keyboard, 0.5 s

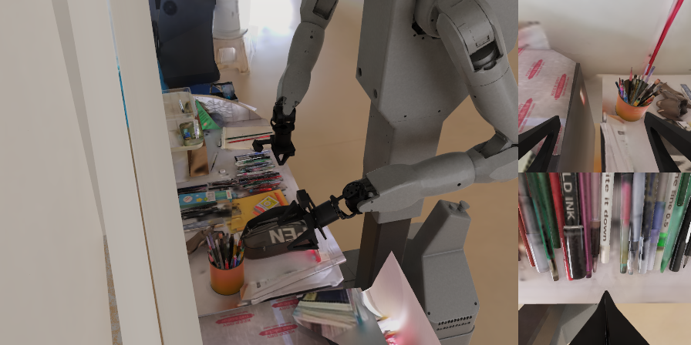R 79 1437 1789, -3 100 -1, -24 0 97, 0. L 72 1213 1207, -88 43 -22, -24 0 97, 89. Base. Head -25 62. Camera 1469, 0 64 77, 100 0 0

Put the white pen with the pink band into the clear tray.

R> a4 f10 e1 L> x1
